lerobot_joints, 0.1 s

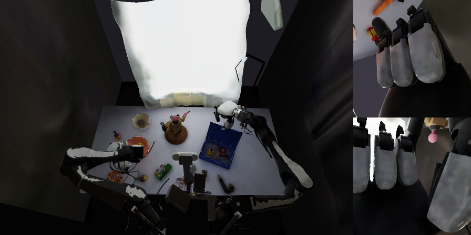R joints 6 -43 63 32 -30 -96, 445 -196 233, -27 50 -82, -88 -47 1, 35, tips 33 105 75, 35 44 80, 22 77 10, 38 76 -3, 52 74 -17. L joints 39 -43 33 51 95 -78, 292 342 108, 45 -16 -88, 20 98 -8, 56, tips 31 -109 76, 32 -27 80, 21 -71 12, 36 -70 -1, 51 -70 -13. Camera -127 9 1200, 53 3 -85, 4 -100 -2
{"right_j1.pos": 6.1, "right_j2.pos": -43.3, "right_j3.pos": 63.3, "right_j4.pos": 31.8, "right_j5.pos": -30.0, "right_j6.pos": -96.2, "right_grip.pos": 36, "right_thumb_x.pos": 32.9, "right_thumb_y.pos": 104.6, "right_thumb_z.pos": 75.3, "right_index_x.pos": 35.3, "right_index_y.pos": 44.2, "right_index_z.pos": 80.0, "right_middle_x.pos": 22.3, "right_middle_y.pos": 77.3, "right_middle_z.pos": 9.7, "right_ring_x.pos": 38.3, "right_ring_y.pos": 75.7, "right_ring_z.pos": -3.0, "right_little_x.pos": 51.8, "right_little_y.pos": 74.1, "right_little_z.pos": -17.4, "left_j1.pos": 38.9, "left_j2.pos": -42.6, "left_j3.pos": 32.9, "left_j4.pos": 51.1, "left_j5.pos": 95.4, "left_j6.pos": -77.9, "left_grip.pos": 60, "left_thumb_x.pos": 30.8, "left_thumb_y.pos": -108.8, "left_thumb_z.pos": 76.3, "left_index_x.pos": 31.8, "left_index_y.pos": -27.2, "left_index_z.pos": 79.6, "left_middle_x.pos": 21.3, "left_middle_y.pos": -70.9, "left_middle_z.pos": 11.7, "left_ring_x.pos": 35.6, "left_ring_y.pos": -69.9, "left_ring_z.pos": -0.6, "left_little_x.pos": 51.1, "left_little_y.pos": -69.6, "left_little_z.pos": -12.6}

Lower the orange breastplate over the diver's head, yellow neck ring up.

{"right_j1.pos": 6.1, "right_j2.pos": -43.3, "right_j3.pos": 63.3, "right_j4.pos": 31.8, "right_j5.pos": -30.0, "right_j6.pos": -96.2, "right_grip.pos": 43, "right_thumb_x.pos": 32.9, "right_thumb_y.pos": 104.2, "right_thumb_z.pos": 75.3, "right_index_x.pos": 35.3, "right_index_y.pos": 44.7, "right_index_z.pos": 79.8, "right_middle_x.pos": 22.3, "right_middle_y.pos": 77.3, "right_middle_z.pos": 9.7, "right_ring_x.pos": 38.3, "right_ring_y.pos": 75.7, "right_ring_z.pos": -3.0, "right_little_x.pos": 51.8, "right_little_y.pos": 74.1, "right_little_z.pos": -17.4, "left_j1.pos": 44.0, "left_j2.pos": -40.3, "left_j3.pos": 29.8, "left_j4.pos": 50.5, "left_j5.pos": 94.5, "left_j6.pos": -82.9, "left_grip.pos": 78, "left_thumb_x.pos": 30.5, "left_thumb_y.pos": -110.5, "left_thumb_z.pos": 76.5, "left_index_x.pos": 31.5, "left_index_y.pos": -25.5, "left_index_z.pos": 79.8, "left_middle_x.pos": 21.3, "left_middle_y.pos": -70.9, "left_middle_z.pos": 11.7, "left_ring_x.pos": 35.5, "left_ring_y.pos": -69.9, "left_ring_z.pos": -0.6, "left_little_x.pos": 51.1, "left_little_y.pos": -69.6, "left_little_z.pos": -12.6}
